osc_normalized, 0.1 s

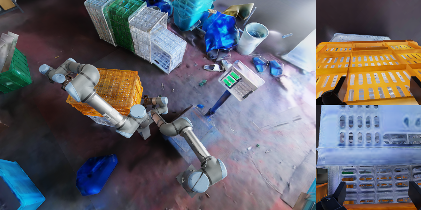R 150 574 305, -62 69 -38, -75 -66 2, 88. L -290 994 578, 20 -4 -98, 73 67 12, 87. Camera -159 -108 1814, 27 31 -91, 76 -65 0

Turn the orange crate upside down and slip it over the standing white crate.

[0.003, 0.003, -0.002, 0.000, 0.000, 0.000, -1.00, 0.000, 0.000, 0.000, 0.000, 0.000, 0.000, -0.99]
